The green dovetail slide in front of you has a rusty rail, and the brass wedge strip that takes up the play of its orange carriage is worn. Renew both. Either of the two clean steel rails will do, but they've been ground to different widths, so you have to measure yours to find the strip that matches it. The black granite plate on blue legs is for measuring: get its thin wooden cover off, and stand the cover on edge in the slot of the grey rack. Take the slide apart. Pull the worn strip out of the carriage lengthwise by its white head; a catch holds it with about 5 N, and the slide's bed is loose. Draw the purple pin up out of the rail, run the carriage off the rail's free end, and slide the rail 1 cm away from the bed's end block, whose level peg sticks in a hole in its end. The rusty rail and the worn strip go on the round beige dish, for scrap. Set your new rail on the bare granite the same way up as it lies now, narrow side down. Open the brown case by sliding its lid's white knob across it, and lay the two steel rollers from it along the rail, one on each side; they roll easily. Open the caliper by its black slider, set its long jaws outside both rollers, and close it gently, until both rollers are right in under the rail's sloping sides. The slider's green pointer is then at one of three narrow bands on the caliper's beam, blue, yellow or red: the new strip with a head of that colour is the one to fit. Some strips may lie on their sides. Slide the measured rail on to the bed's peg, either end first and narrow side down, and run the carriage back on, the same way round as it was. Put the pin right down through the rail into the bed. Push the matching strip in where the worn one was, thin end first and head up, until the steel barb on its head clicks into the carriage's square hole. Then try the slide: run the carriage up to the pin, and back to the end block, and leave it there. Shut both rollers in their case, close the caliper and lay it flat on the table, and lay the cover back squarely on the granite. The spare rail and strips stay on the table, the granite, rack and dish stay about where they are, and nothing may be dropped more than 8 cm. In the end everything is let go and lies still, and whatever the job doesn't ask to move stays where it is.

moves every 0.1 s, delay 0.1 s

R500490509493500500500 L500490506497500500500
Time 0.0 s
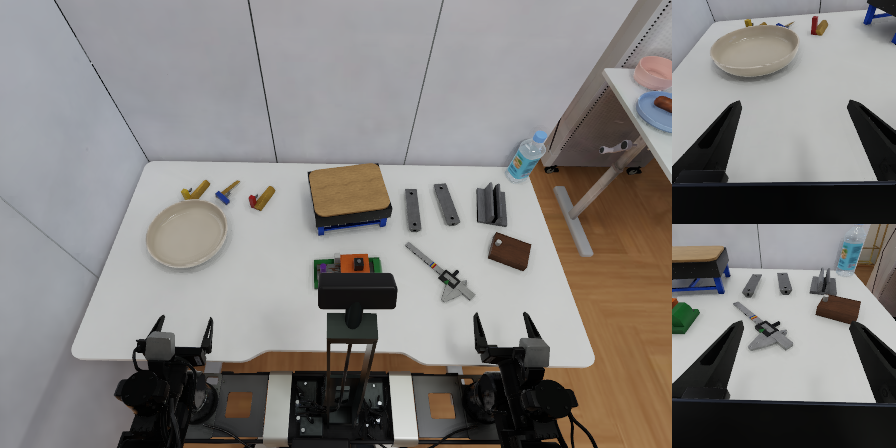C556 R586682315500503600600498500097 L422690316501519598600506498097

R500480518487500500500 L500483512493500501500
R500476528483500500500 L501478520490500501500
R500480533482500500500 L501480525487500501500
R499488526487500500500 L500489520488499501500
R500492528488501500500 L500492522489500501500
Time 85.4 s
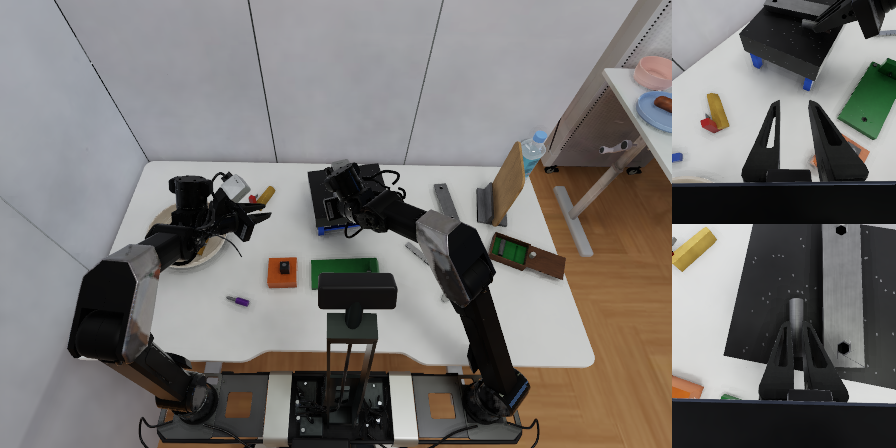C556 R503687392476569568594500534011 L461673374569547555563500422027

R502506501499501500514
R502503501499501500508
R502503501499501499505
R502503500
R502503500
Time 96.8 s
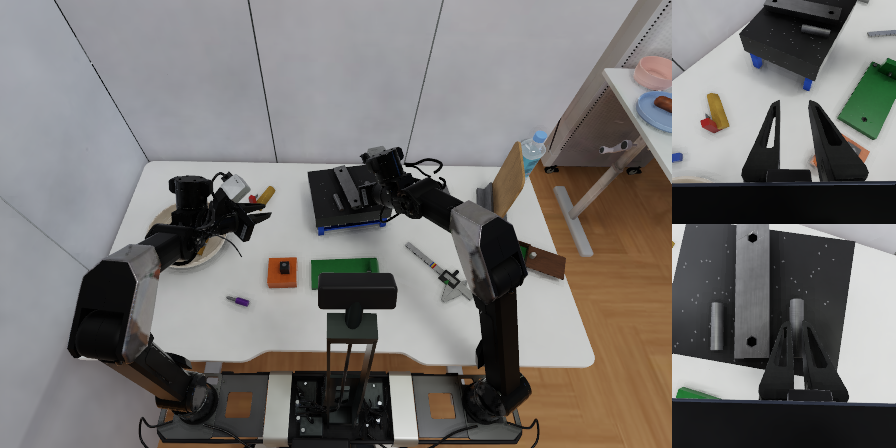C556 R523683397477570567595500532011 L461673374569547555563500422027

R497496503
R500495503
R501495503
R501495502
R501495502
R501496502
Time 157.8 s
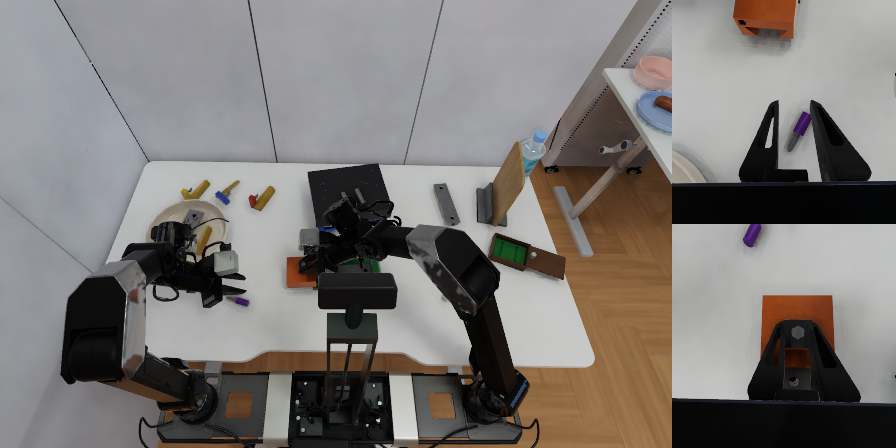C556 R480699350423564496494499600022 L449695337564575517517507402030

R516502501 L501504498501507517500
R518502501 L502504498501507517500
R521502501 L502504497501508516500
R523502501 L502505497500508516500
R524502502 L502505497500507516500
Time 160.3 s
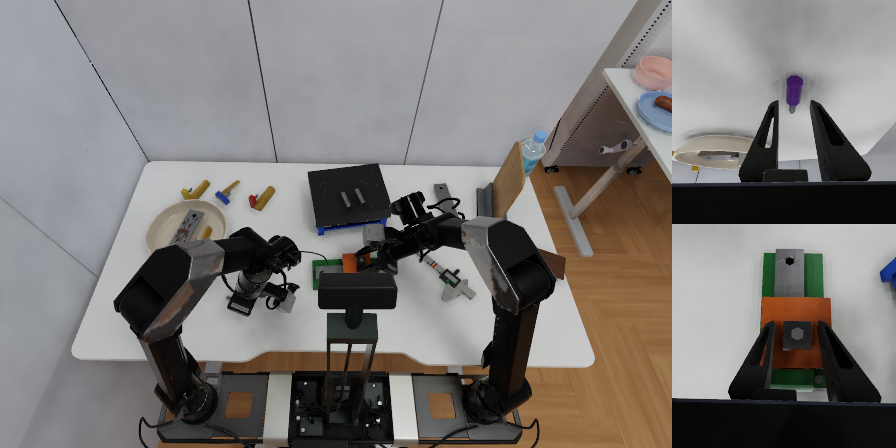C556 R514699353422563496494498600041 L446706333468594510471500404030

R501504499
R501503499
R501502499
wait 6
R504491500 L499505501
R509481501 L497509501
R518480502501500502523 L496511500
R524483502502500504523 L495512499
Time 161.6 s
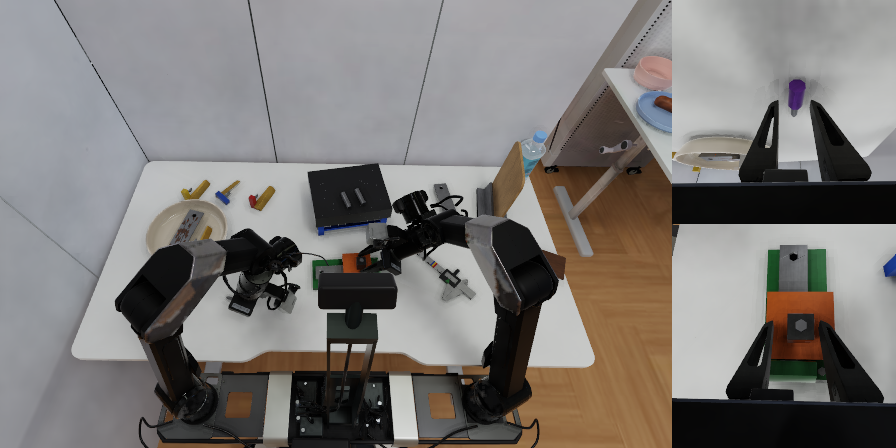C556 R517696352423563495494500600047 L447708334468594511471501404030

R518493501500501502514 L496508500
R517500500499501502500 L497506499
R516502498500500503500 L498505500
R519503499499501503500 L498505500
R513501499 L498504500
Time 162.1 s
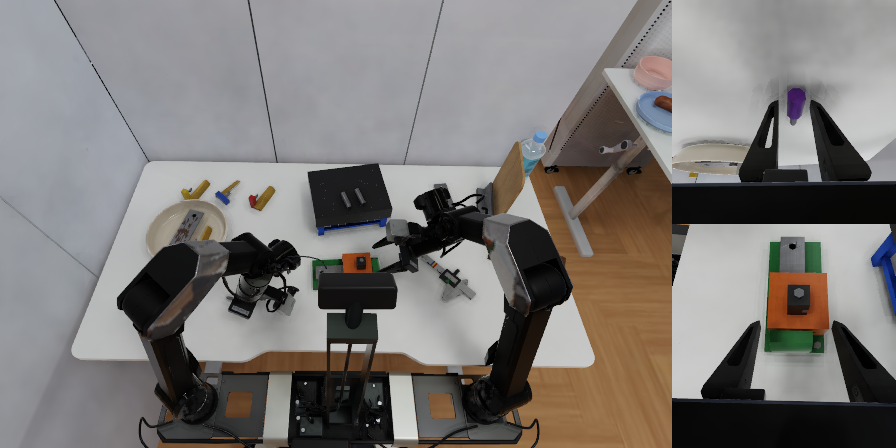C556 R526694353420559495494499600065 L446711334468594510471501404030

R508504500 L498504499
R504506500500500502500 L498504499
R503507500 L498503499
R503507500 L498503500
R503507500 L499503500
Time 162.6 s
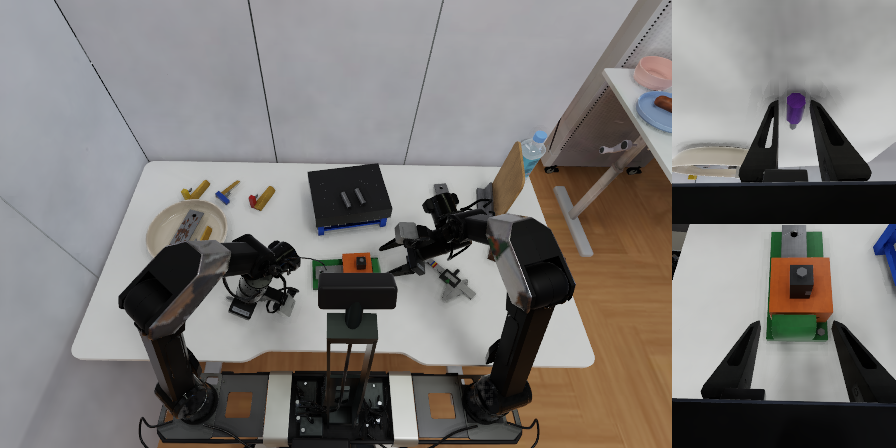C556 R529697352418557495494500600065 L446712334467594510471500404030

R503506500500500502500 L498503500
R503506500 L498503499
R502504500 L498502499499500500470
L498501499499500500470
L499501500499500500483
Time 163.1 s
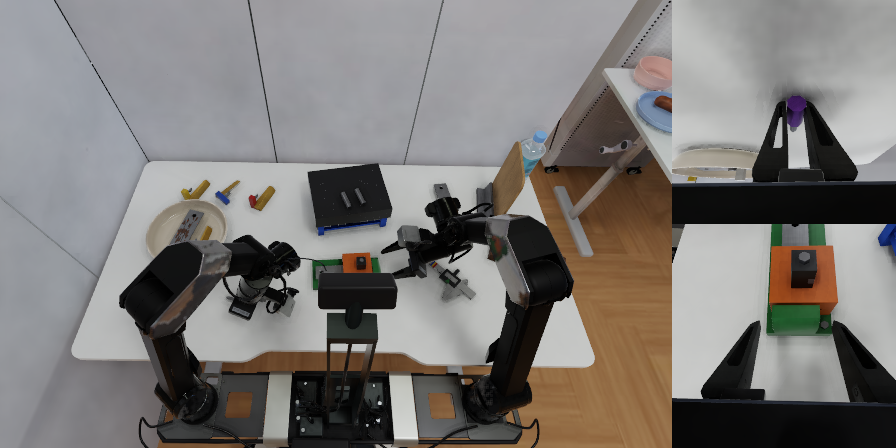C556 R530699352418556495495501600065 L445713334467594510471500404016

L499501500500500500486
L499501500500499500486
L500501500500499500486
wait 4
R496507500
R494512499
R494515497
R494513496
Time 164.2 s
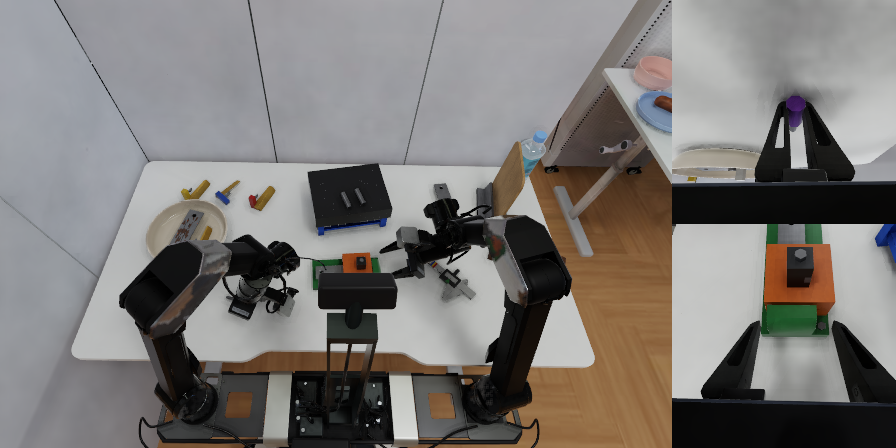C556 R529702353417555496495499600065 L445713334467594510471500404015

R494511498
R493509498
R493508498
R493507497
R494507498
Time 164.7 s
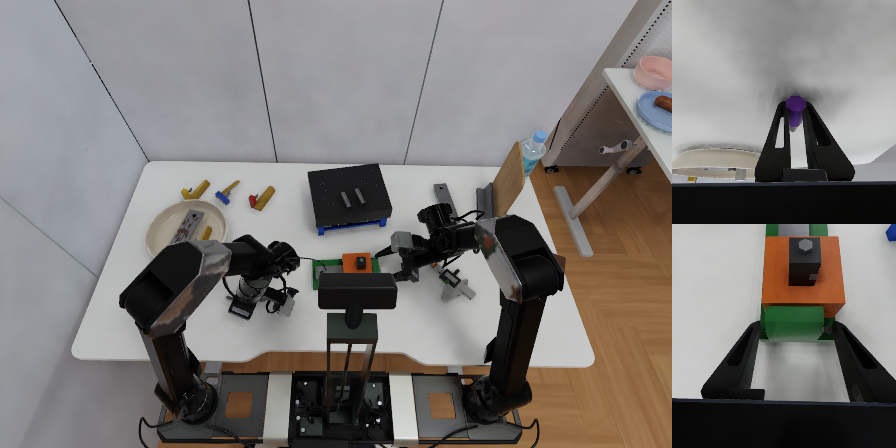C556 R527706353417555496495499600065 L445713334467594510471500404015

R495506498
R497504498499500499460
R498502498499500499460
R499501498500500500460
R499501499500500500460
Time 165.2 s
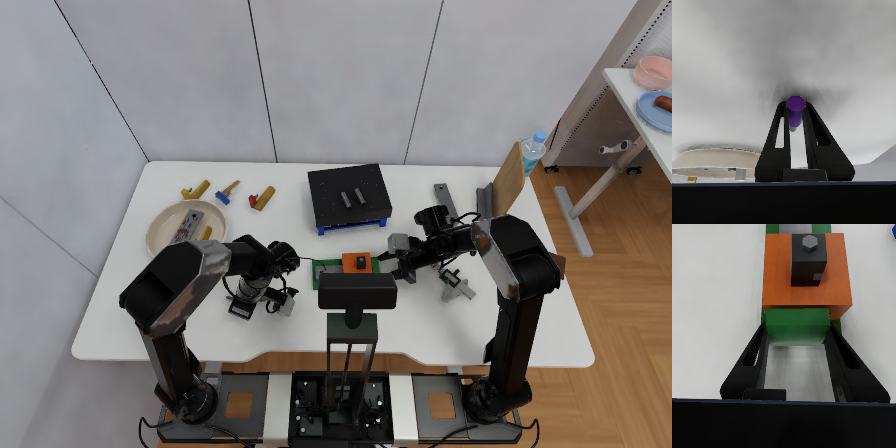C556 R526707352417556496495500600048 L445713334467594510471500404015

R499501499500499500460
R499500499500499500460
hold
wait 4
L501488500499500499490
L503476500499500497490
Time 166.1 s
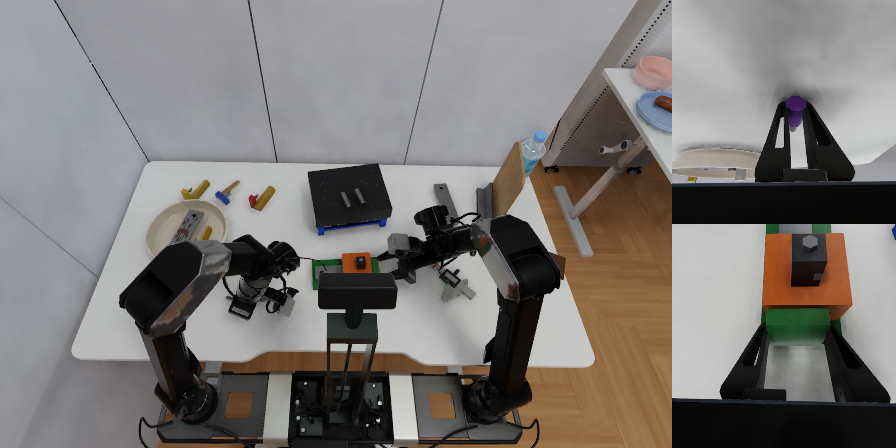C556 R526707352417555496495500600048 L445713334467594510471500404015

L512475505501497490490
L520481509503495483490
L522485510503494480490
L521486509503494480490
L521485508503494481490
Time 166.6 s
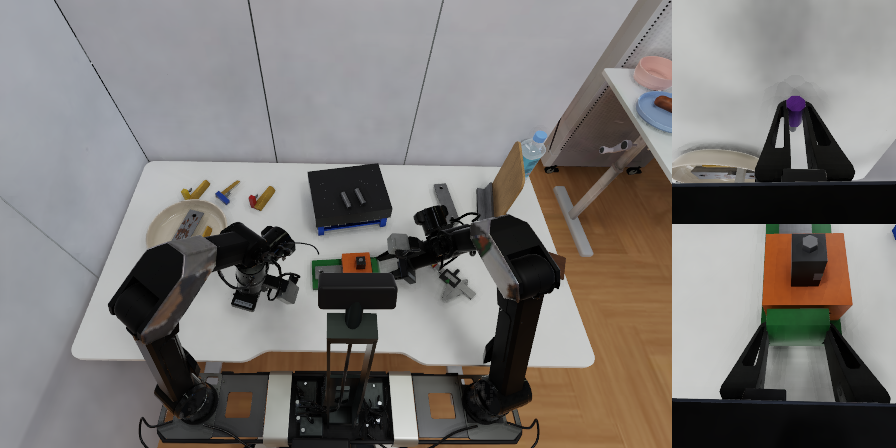C556 R525707352417555496495500600048 L452707335486599506478502402015

L521485507503494481490
L521485506503495481490
L520485504503494481490
L520485503502494481490
L519485501502495481490
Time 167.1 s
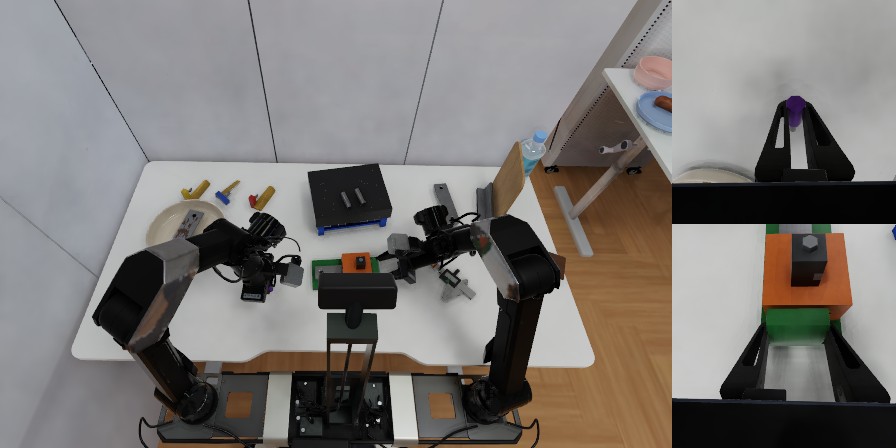C556 R525707352417555496495500600048 L461703338514599507489509401015

L519484502502495481490
L519484502502494481490
L519485503503494481490
L519486503502495482490
L518486505502495482490
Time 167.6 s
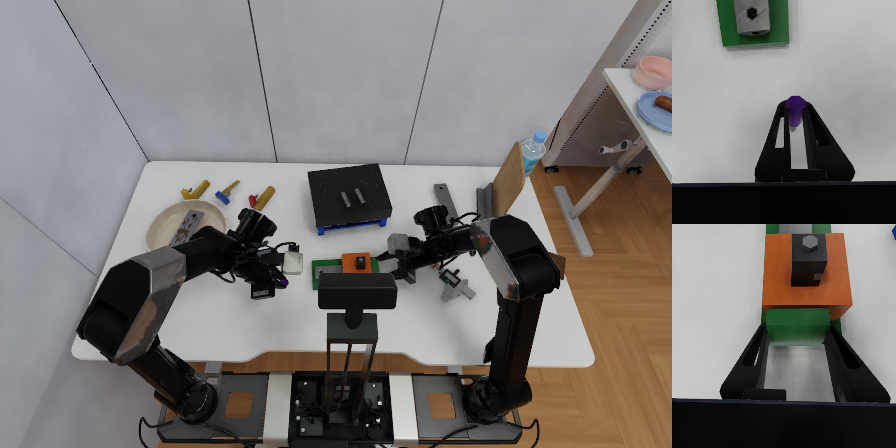C556 R525707352417555496495500600048 L472697339546588511503511401015

L519487507502495481490
L518488507502495481490
L518489507502495482490
L518490509502495482490
L518490509502495482490
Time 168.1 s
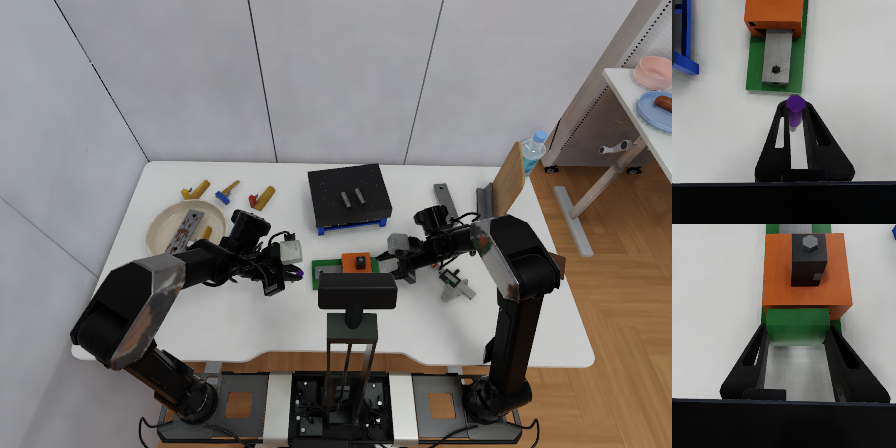C556 R525707352417555496495500600048 L482693344569570518516508402015

L518492510501495482490
L518493508501496483490
L512497504501498490490
L510498503501499491490
L512495504500498489490
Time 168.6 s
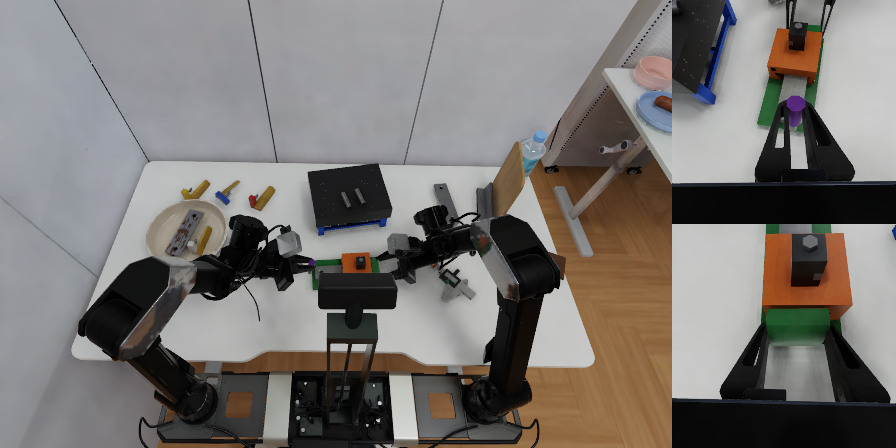C556 R525707352417555496495500600048 L489690349583550525527505404015

L511496504500498490490
L509498502500499493490
L507500501501500495490
L507502500501500496490
L506504499500500496490
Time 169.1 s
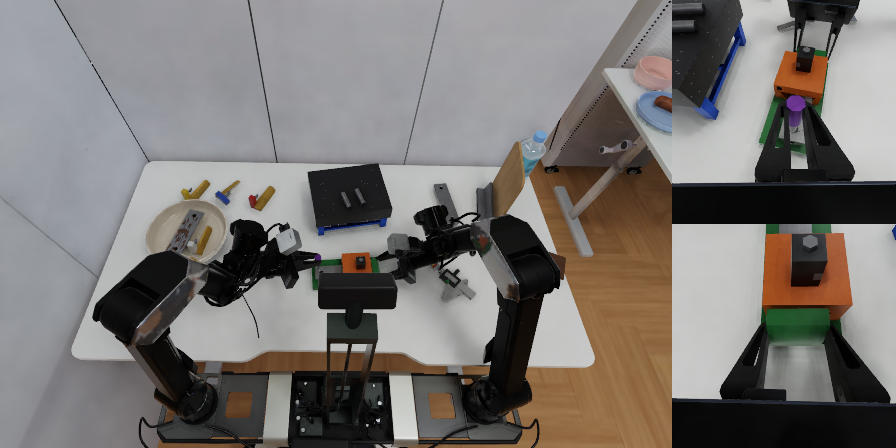C556 R525707352417555496495500600048 L492690351588538529531501405015

L506505499500500496490
L504504499
L504502498
L503498499
L503496499
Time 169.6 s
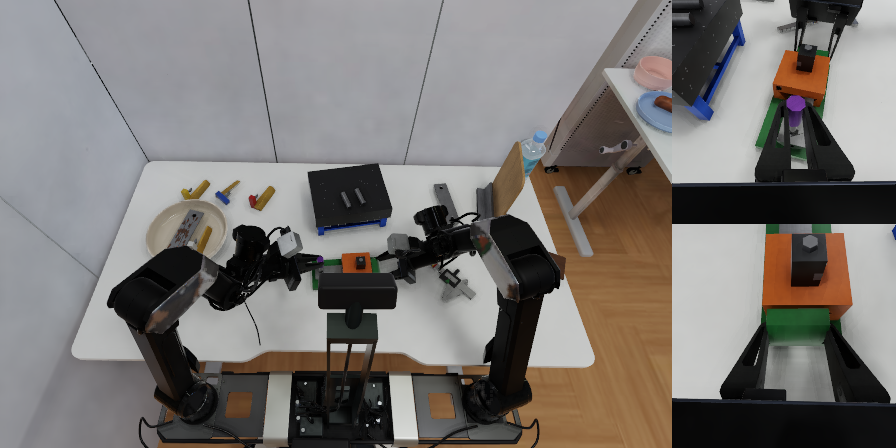C556 R525707352417555496495500600048 L493693352589535530532500405015

L502495499
L502496498
L502496498
L501497499
L500498500
L500498500
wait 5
L500503501501500499504
L500507502501499499500
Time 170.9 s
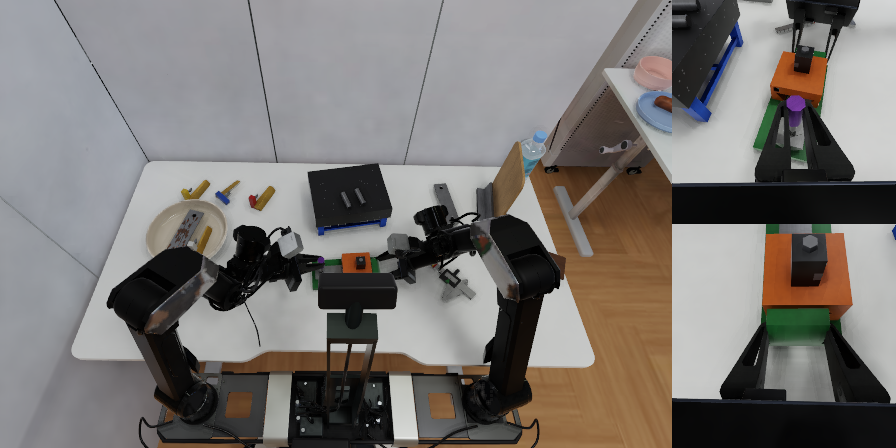C556 R525707352417555496495500600048 L494692351589534529531500405015

L499511502
L498516500
L499514500
L499513500
L499513500
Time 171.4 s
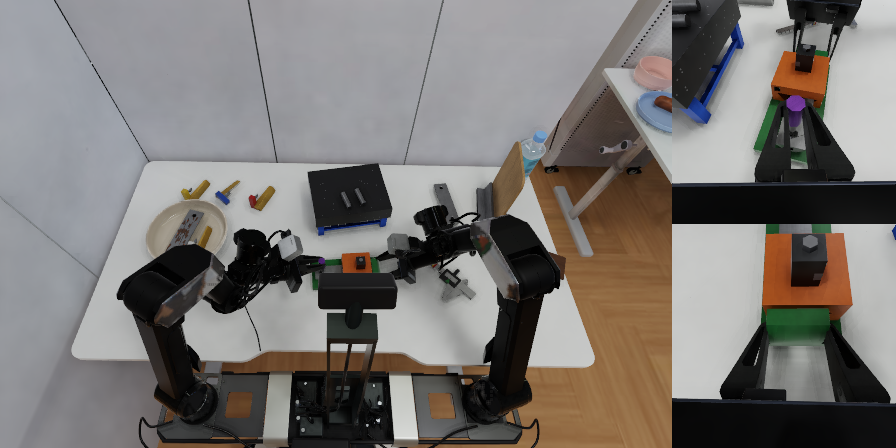C556 R525707352417555496495500600048 L494694351590532530531501405015

L498514500
L498516500
L498518501
L498518501497499502500
L498520500497499503500
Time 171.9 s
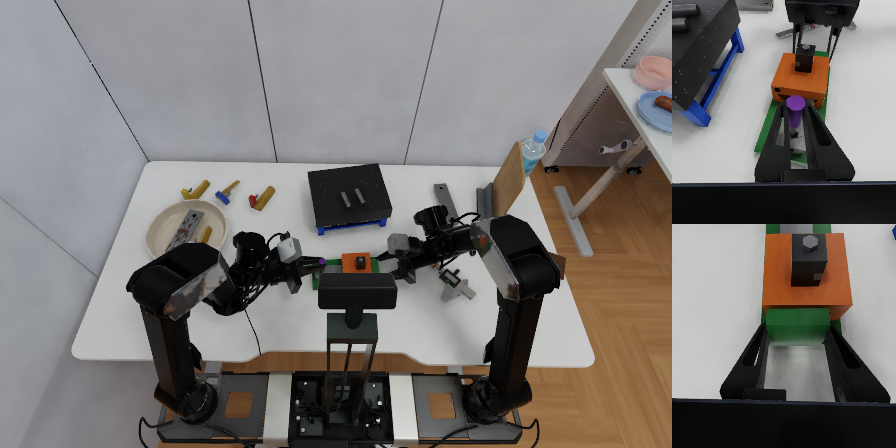C556 R525707352417555496495500600048 L494695351591528530530504405015

L497523500496498504500
L497523499495498504500
L497520499495499504500
L498509499
L499506500
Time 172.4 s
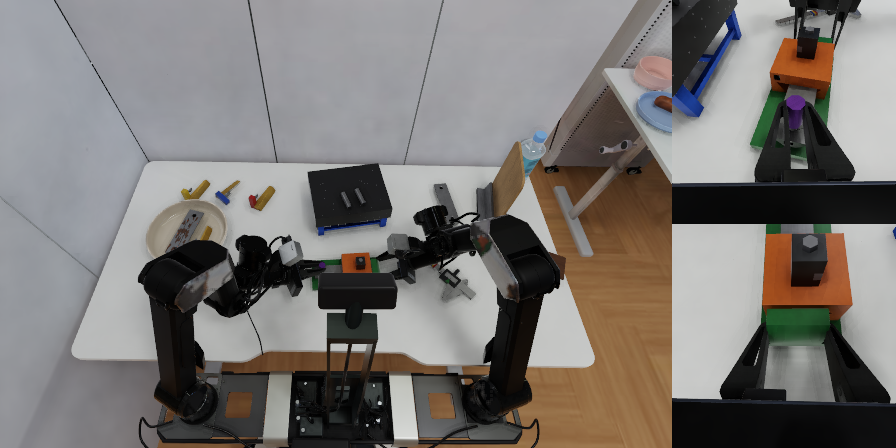C556 R525707352417555495494500600048 L494700352590531530531501405015

L499506500
L499506500
L499505500
L499504500
L498503500
L499502500
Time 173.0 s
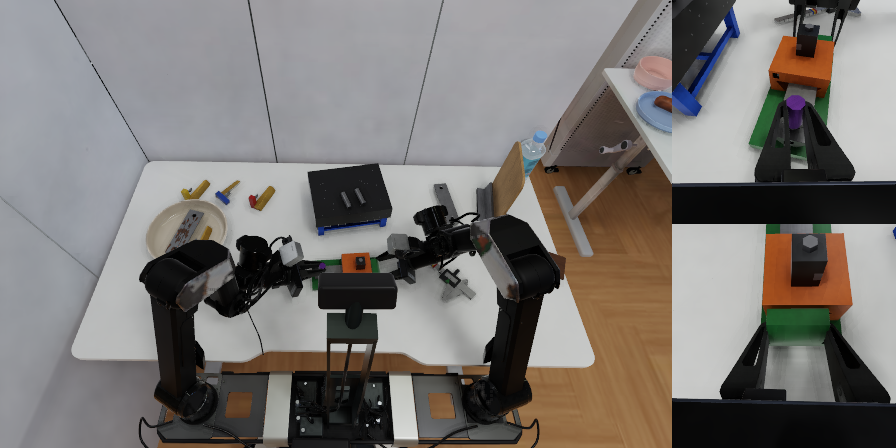C556 R525707352417555495494500600048 L494700351590532529531501405015

L499502500
L499502500
L499502500
L499502500
L499502500
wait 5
L499499501500500500515
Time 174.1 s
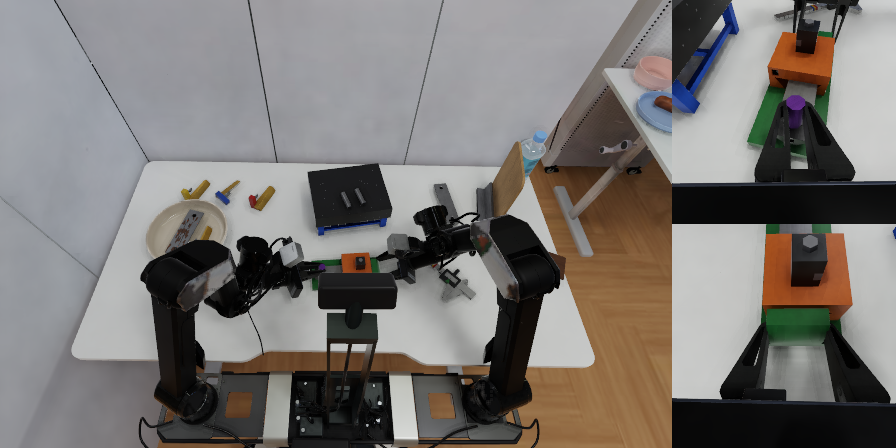C556 R525707352417555495494500600048 L494701351590533529531501405015

L499499501500500500515
L502496499501501499511
L504494498
L503496499
L502497499
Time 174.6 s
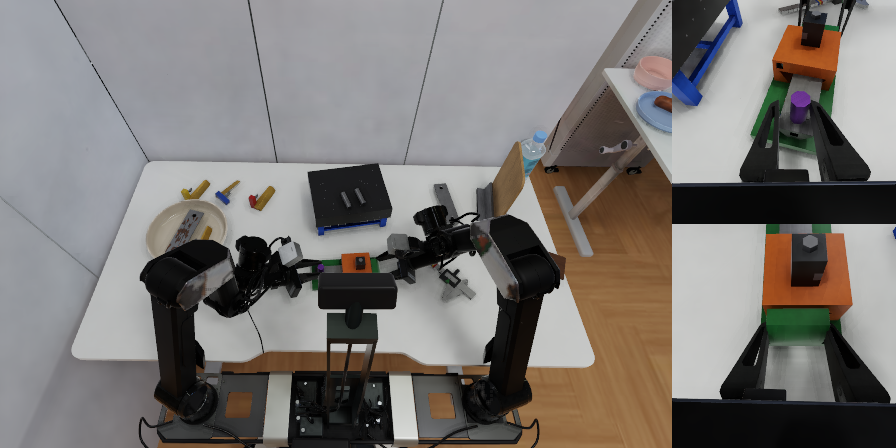C556 R525707352417555495494500600048 L493702352589534531533500405029

L502497500
L493490496
L483483493
L474471505499495501500
L470464519498490503500
L473461528500488503500
